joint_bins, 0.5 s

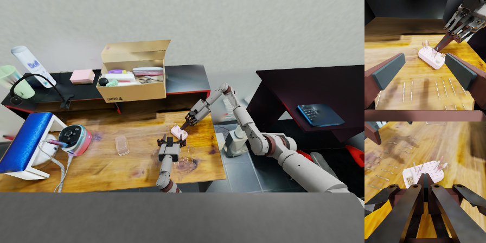R joints 148 -98 -84 -21 33 96 -113, 584 -13 43, -31 63 -71, 90 44 1, 0. L joints -65 -106 147 -101 74 58 -58, 507 40 84, 85 -6 -52, -3 -100 6, 77. Torso joints 634. Base. Head 0 55. Camera 114 -3 774, 58 -1 -82, 0 -100 1

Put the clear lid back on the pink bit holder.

128 128 128 128 128 128 128 0 108 122 132 102 69 185 168 254 128 128 128 128 128 128
